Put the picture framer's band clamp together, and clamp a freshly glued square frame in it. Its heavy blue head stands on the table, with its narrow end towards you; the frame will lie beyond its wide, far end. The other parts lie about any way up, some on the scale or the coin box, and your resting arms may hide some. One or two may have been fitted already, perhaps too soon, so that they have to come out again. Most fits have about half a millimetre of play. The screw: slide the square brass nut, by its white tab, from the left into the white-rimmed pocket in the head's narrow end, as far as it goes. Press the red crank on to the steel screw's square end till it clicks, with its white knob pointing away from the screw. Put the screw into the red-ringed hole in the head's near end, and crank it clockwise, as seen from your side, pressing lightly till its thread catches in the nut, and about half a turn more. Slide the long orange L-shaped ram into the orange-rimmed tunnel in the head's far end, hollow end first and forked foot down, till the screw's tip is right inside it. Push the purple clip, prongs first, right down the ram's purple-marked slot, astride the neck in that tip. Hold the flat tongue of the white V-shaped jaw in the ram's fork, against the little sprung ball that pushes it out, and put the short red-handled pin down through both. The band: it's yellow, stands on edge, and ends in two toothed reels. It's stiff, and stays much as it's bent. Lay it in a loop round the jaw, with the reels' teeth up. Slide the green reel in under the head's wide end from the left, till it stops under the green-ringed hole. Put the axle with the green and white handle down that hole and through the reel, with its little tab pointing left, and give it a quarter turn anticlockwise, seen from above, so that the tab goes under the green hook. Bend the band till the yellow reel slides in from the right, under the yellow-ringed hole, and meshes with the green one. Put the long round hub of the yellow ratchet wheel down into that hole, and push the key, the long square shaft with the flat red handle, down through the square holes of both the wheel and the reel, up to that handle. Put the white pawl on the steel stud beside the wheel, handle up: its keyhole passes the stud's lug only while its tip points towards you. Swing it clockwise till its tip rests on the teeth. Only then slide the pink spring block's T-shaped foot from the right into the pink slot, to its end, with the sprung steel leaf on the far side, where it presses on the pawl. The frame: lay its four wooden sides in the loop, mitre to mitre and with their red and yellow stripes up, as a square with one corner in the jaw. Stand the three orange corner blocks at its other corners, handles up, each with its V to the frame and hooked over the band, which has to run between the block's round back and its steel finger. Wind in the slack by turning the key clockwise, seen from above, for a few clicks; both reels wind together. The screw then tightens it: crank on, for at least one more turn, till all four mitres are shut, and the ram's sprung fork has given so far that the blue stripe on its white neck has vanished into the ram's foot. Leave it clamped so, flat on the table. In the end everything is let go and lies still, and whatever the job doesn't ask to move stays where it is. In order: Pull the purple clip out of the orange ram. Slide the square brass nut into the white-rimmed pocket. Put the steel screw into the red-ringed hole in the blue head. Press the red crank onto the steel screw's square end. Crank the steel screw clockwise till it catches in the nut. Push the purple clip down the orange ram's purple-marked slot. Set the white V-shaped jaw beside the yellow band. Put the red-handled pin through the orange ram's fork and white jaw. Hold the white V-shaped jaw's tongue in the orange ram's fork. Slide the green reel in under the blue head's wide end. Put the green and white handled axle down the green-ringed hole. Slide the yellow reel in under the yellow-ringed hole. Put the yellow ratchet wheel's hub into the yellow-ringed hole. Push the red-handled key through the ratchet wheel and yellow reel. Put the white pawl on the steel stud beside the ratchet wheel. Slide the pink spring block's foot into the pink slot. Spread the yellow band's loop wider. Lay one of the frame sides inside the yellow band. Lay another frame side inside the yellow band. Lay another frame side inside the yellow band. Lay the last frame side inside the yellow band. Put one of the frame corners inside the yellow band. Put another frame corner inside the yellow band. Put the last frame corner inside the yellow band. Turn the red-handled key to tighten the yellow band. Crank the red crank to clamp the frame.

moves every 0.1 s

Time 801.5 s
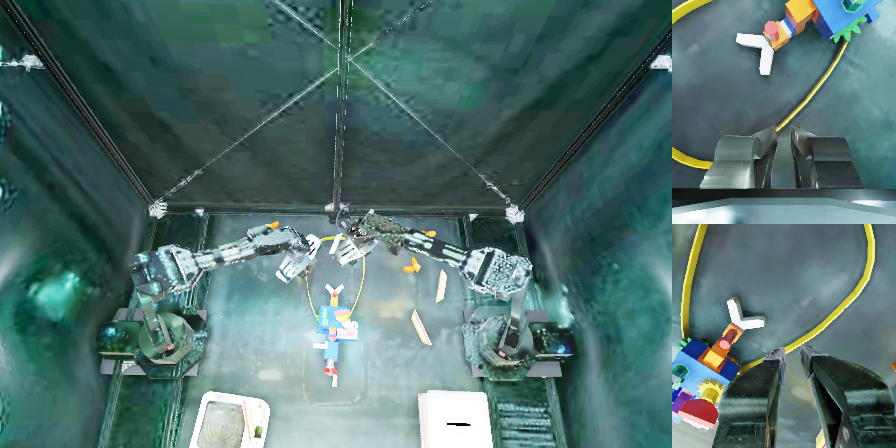C564 R518779359487599496579512560008 L486790351512599493438502422010

R506531506492519491500 L506516526498478498500
R506529506493518491500 L505514524498480498500
R505520507496513494500 L503507518499485498500
R504516506497512495500 L502503514500489499500
